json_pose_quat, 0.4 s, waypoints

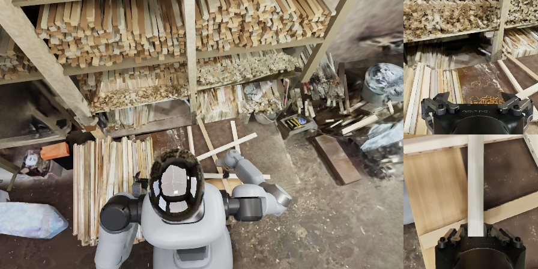R 342 -231 35, 0 11 -99, 100 -8 -1, 30. L 315 225 267, 83 -11 -55, -13 -99 1, 102. Camera -174 -48 1597, 47 -3 -88, -6 -100 0
{"right": {"position": [0.342, -0.231, 0.035], "rotation": [0.038, -0.733, -0.678, -0.037], "gripper": 0.030}, "left": {"position": [0.315, 0.225, 0.267], "rotation": [0.033, 0.880, -0.055, 0.471], "gripper": 0.102}}

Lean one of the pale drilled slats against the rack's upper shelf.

{"right": {"position": [0.369, -0.231, 0.185], "rotation": [0.126, -0.808, -0.542, -0.192], "gripper": 0.015}}
